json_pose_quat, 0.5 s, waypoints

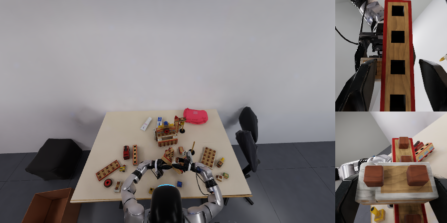R 294 -48 177, 21 98 5, 82 -15 -55, 63. L 292 -30 137, -7 -98 17, 82 -15 -56, 47. Camera -61 -8 1004, 70 1 -72, 2 -100 1
{"right": {"position": [0.294, -0.048, 0.177], "rotation": [0.598, -0.637, -0.261, -0.410], "gripper": 0.063}, "left": {"position": [0.292, -0.030, 0.137], "rotation": [0.334, 0.319, 0.558, -0.689], "gripper": 0.047}}

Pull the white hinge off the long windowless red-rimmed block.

{"right": {"gripper": 0.023}, "left": {"position": [0.290, -0.050, 0.142], "gripper": 0.048}}
